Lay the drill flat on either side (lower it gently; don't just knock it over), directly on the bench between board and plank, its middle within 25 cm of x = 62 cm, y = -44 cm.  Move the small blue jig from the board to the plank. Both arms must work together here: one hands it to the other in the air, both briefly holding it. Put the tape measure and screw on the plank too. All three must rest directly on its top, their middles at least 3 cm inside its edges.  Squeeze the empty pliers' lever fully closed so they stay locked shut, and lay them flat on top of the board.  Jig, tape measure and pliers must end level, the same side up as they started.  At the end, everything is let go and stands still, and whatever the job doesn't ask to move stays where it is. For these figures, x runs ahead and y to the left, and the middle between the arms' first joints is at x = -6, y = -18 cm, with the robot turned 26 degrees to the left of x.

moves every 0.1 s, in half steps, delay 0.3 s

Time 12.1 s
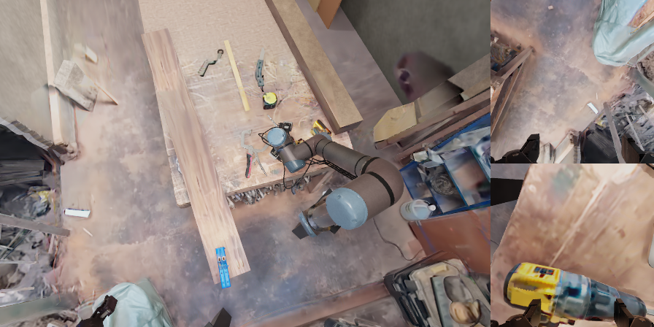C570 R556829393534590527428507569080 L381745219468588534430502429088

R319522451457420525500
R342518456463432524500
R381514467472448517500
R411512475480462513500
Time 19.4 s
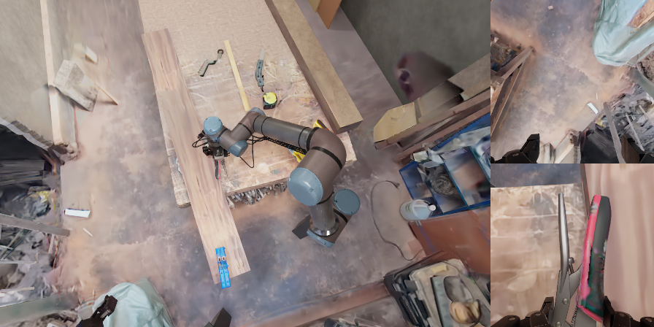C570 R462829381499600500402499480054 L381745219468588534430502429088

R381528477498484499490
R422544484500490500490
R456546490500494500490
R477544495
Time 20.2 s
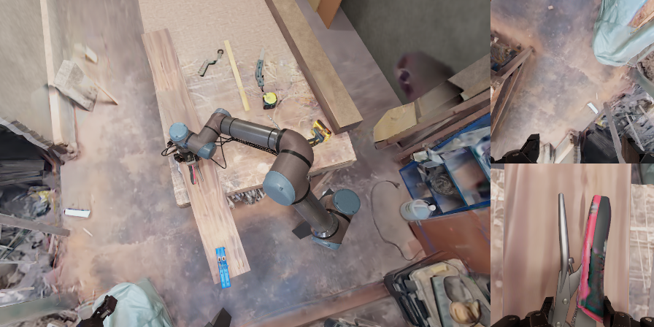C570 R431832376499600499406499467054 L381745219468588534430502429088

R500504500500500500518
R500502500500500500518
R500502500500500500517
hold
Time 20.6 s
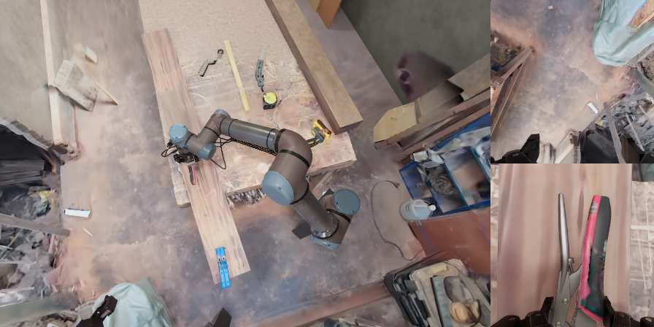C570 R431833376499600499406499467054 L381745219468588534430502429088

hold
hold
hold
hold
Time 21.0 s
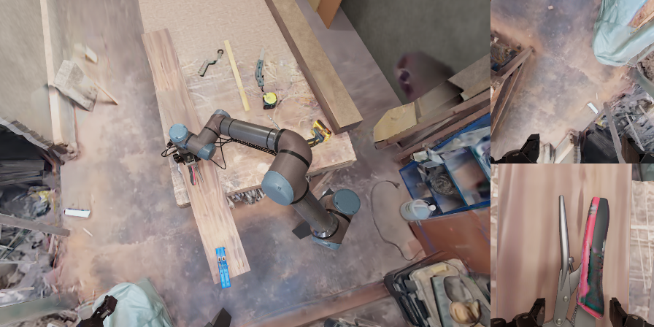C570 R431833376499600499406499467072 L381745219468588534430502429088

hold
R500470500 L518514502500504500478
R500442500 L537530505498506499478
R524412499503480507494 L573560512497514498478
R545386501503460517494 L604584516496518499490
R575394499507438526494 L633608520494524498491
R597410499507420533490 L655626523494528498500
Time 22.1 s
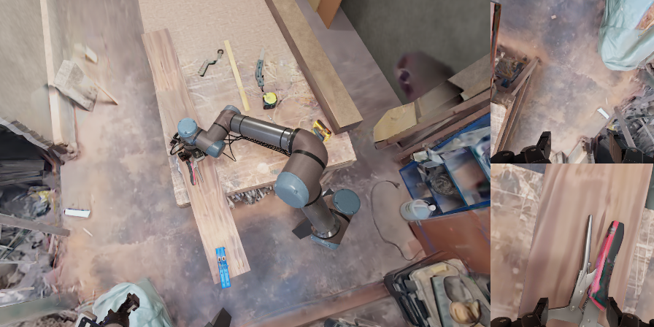C570 R439820375491600500416492446066 L398758222472589536423501437066

R626446494512398544500 L679648527494534498500
R627448493512398544500 L679648527494534498500
R627448493511398545500 L679648527494534498500
R627448493511398545500 L680648528494534498500
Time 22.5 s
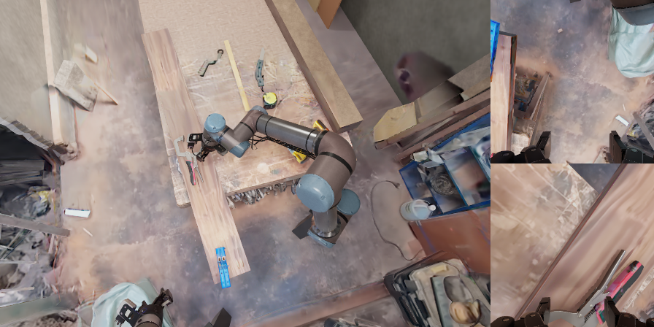C570 R453813375474597496447482417062 L419775226479591536415500448066

R627446493511398545500 L682648526492534497500
R627446493511400545500 L682648526492534497500
R627446493511400545500 L669638523492530497500
R625446491511400545500 L657630520494528498500
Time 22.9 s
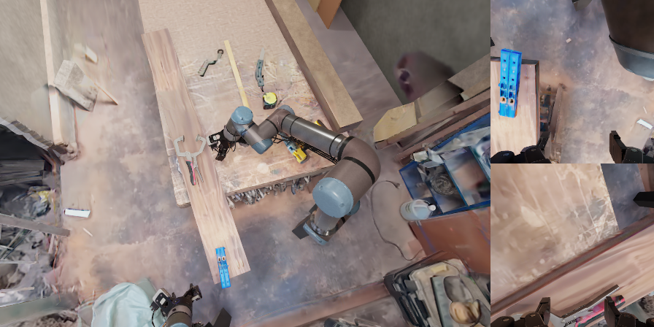C570 R469807374461591485490480403062 L441793229485592536408500461066

R618450491510406543500 L630608516494524498500
R611454492510412540500 L607588513496520499500
R593460494507428533500 L578564508496514499500
R575464495506440528500 L556546506497510501500
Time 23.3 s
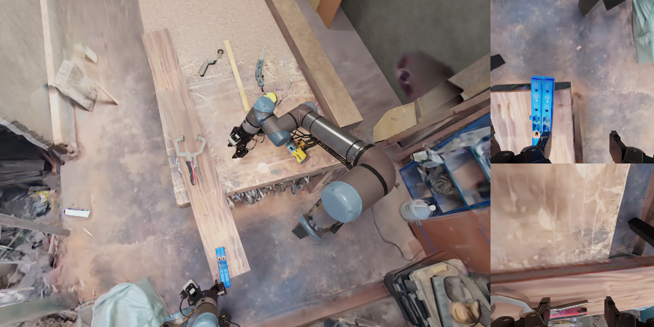C570 R484801373455584470534486407062 L462809233490593535404500473066

R554472497504458519500 L534530503498506499500
R539478499505470515500 L521518502
R524486499503482509500 L509510501
R513490502503488507500 L504506501
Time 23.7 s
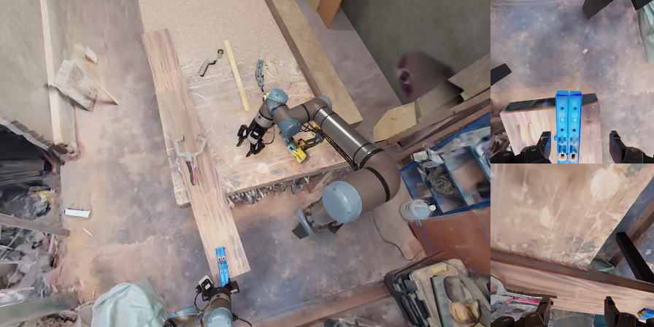C570 R496797372455579458563495423062 L472818234493594534402500480066

R506492502502494504500
R503494502
R502494501
R502496501
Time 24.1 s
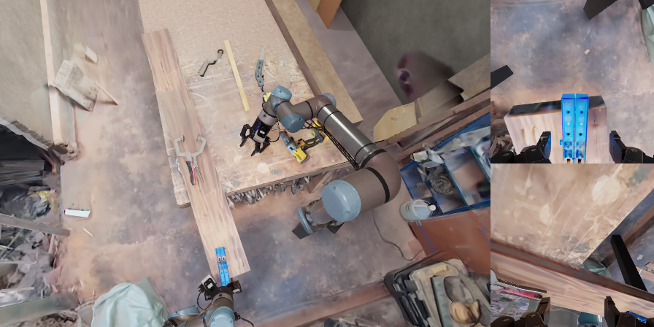C570 R499795372455577454570499429062 L474820234494594534402500481066

R501496503
hold
hold
hold
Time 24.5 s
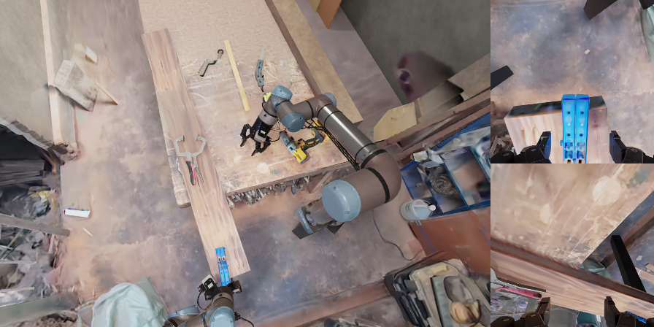C570 R500795372455577454571500430062 L474820234494594534402500481066

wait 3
L504522505
L509546508
L506566516
L503578521
L501570520
L498558518
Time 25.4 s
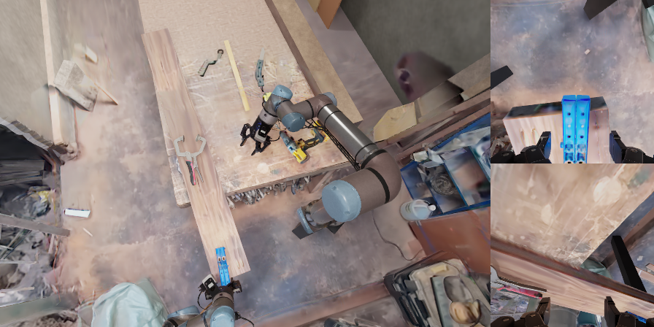C570 R500794372455577454571500430062 L474822235494594534402500481066

L497546515
L497536512
L497526508
L499516504
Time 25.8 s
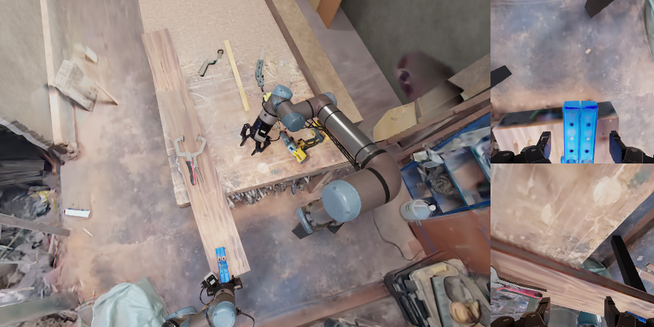C570 R500794372455577454571500430062 L475830237494594534402500481066

L501508503500500500460
L501504503500500500460
L500502500500500500460
hold
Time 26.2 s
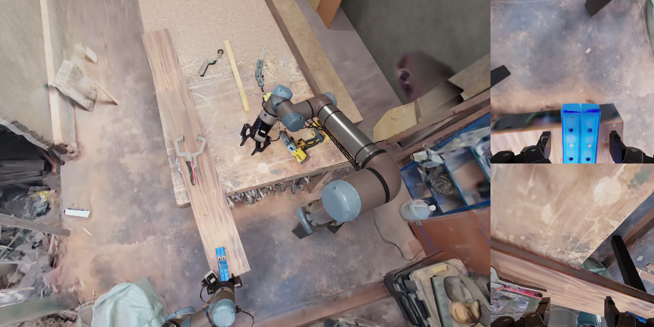C570 R500794372455577454571500430062 L474834238494594534402500481066

L500500500500500500460
L500498500500500500461
L500474500500500500461
L500448500500500500461
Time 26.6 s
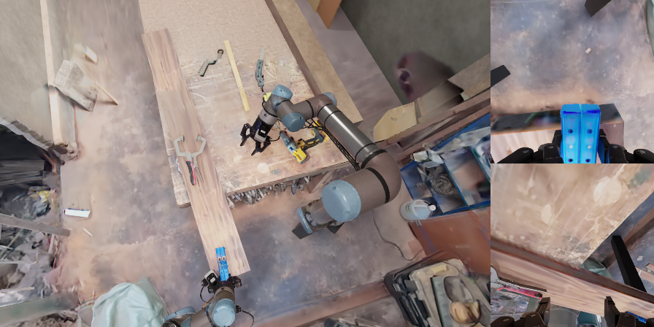C570 R500794372455577454571500430062 L474834238494594534402500481040

L502434501
L502428501
L502444501
L500462500
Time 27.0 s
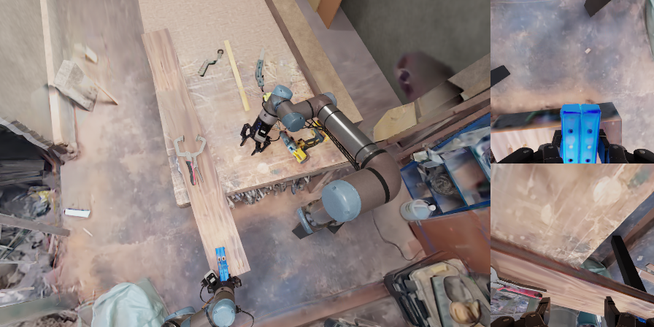C570 R500794372455577454571500430062 L474833238493594533402500481041

L500478500
L500488500
L502492501
L502496501
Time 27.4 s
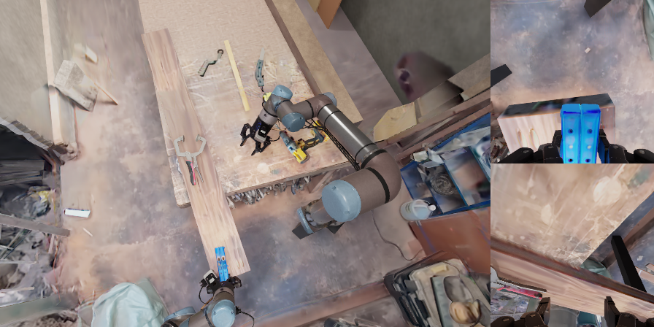C570 R500794372455577454571500430062 L474825238493594533402500481041

hold
hold
hold
hold
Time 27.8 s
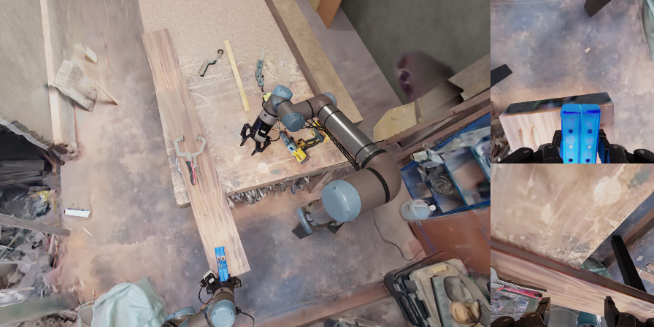C570 R500794372455577454571500430062 L474824238493594534402500481041

hold
L498496525500506500490
L495492552500512500490
L488484598499524502490
L485480636500534500490
L479474673500542500490
L475472699502548501490
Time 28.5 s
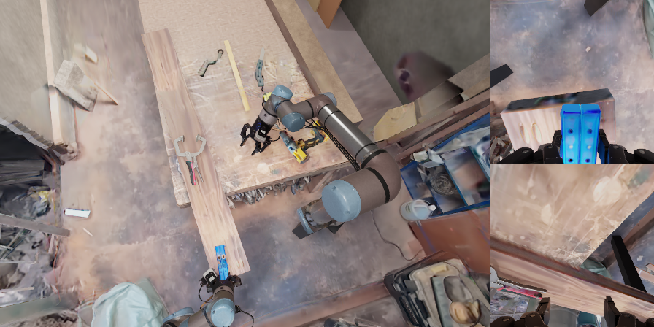C570 R500794372455577454571500430062 L475824240494594534402500482041

L473470717502552501490
L469470726502556501490
L468470730502556501490
L468470730500558500490
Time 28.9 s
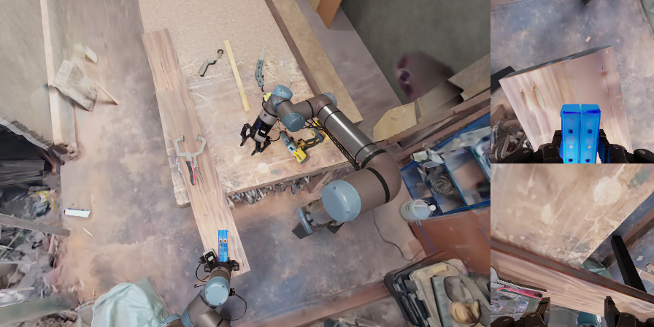C570 R500794372455577454571500430062 L473820259500594534400500499041

L473468731500556500490
L478468730500558500490
L490470730500556500490
L503470729500558500490
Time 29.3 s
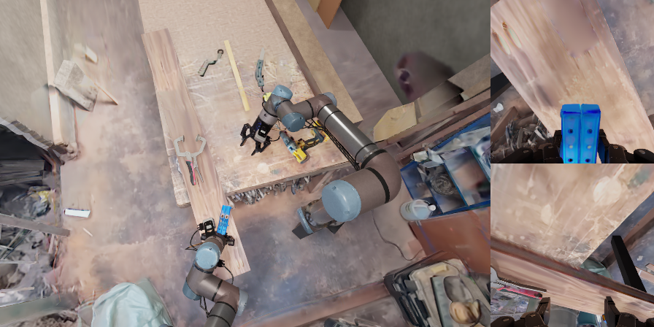C570 R500794372455577454571500430062 L470816286507594533402500522041

L518472725500556500490
L531472722500556500490
L540476701500550500490
L546480681500546500490
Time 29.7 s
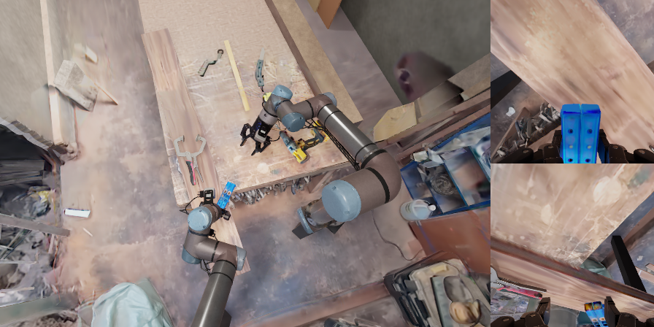C570 R500794372455577454571500430062 L469812314515594531410500544041

L543484643500536500490
L538488613498530499490
L527494572498520499490
L516498544498512499490
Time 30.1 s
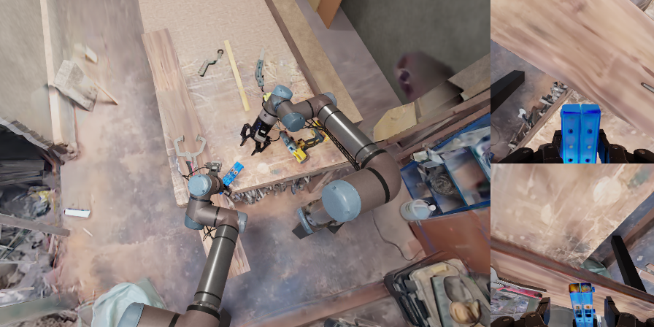C570 R500794372455577454571500430062 L473809337520594527421499561041

L509500523500506500490
L502502511
L501502506
hold
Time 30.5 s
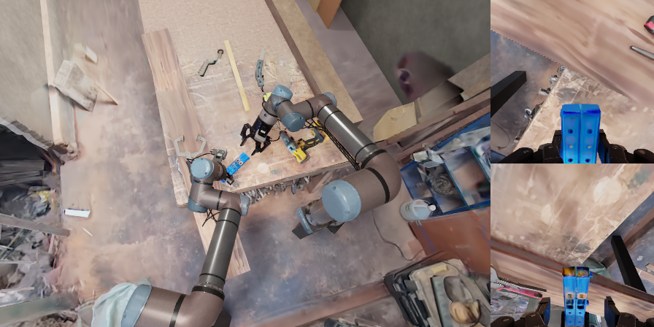C570 R500794372455577454571500430062 L477807349524594524428500569041

hold
hold
hold
hold
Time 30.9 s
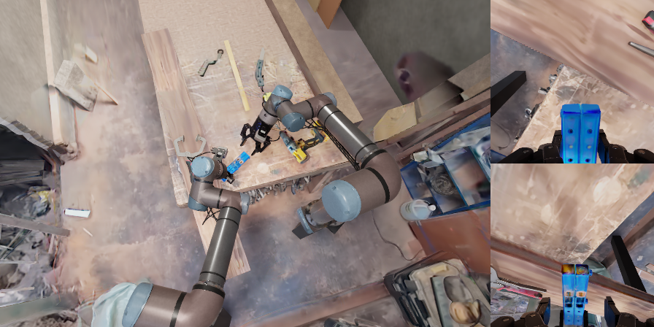C570 R500794372455577454571500430062 L478807351524594524429500570041

R488520490
R474540481
R463556469
R458568463
R462562463
R469552467
R476542475
R482534481
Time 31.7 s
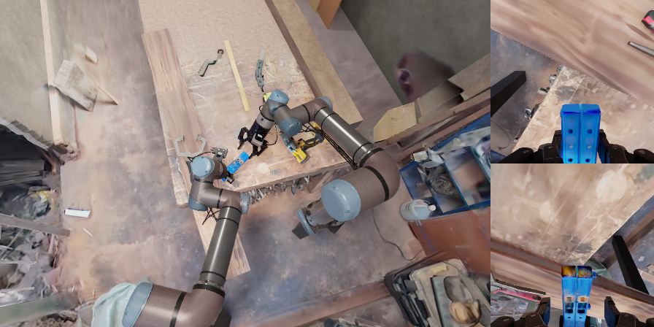C570 R496800369455577455571500430062 L478807351524594524429500570041

R487524487
R491516492
R496508495498500499460
R498504496498500499460
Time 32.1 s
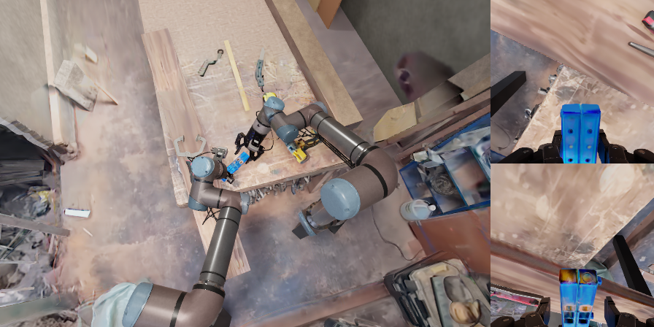C570 R493805366455577455571500430062 L478808351524594524429500570041

R498502499498500499460
hold
R500500500500500500460
R500498500500500500461
